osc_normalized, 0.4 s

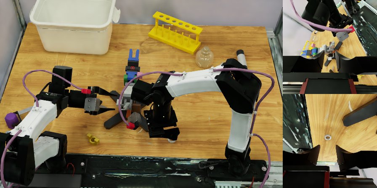R 125 -81 60, 1 0 -100, 98 22 1, 56. L 159 121 169, 8 -98 -21, -79 6 -61, 39. Camera -668 0 1199, 64 2 -77, 3 -100 0

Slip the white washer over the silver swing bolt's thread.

[0.007, 0.004, 0.066, 0.000, 0.000, 0.000, -0.26, 0.029, 0.089, -0.014, 0.024, 0.131, 0.180, 0.12]
